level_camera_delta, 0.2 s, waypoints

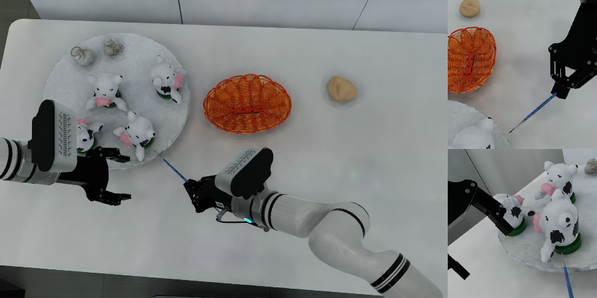R -62 820 172, -71 62 33, 63 34 70, 3. L -181 761 175, 58 81 6, 9 1 -100, 62. Camera 925, 0 96 29, 100 0 0

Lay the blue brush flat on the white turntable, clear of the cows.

R500500501501499500497 L505498491498510508501
